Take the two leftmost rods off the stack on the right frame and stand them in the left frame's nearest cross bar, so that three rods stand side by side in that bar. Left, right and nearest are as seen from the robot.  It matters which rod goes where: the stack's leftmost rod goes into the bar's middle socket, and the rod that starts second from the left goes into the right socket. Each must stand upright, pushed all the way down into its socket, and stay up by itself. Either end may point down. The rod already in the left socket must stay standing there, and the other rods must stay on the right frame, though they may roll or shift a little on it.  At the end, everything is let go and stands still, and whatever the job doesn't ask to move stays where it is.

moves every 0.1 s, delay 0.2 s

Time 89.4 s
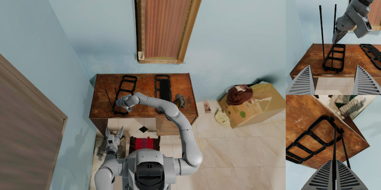C559 R442824424460583540427498432007e548739354 L443814361495536593600501505119e444759199

R495501496
R496503497501500499494
R497504497
R498503498
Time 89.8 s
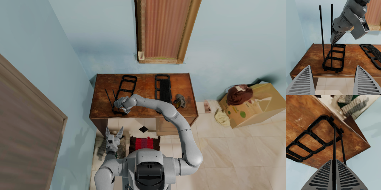C559 R440824423463583542427502432007e545739353 L443814361495536593600501505119e444759199

R500503499
R500502500
R500503500
R501503500e498506498
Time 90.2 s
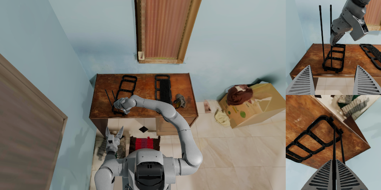C559 R439825422463583542427502432007e544740352 L443814361495536593600501505119e444759199

R501502499
R502503498
R502503498
R502502498
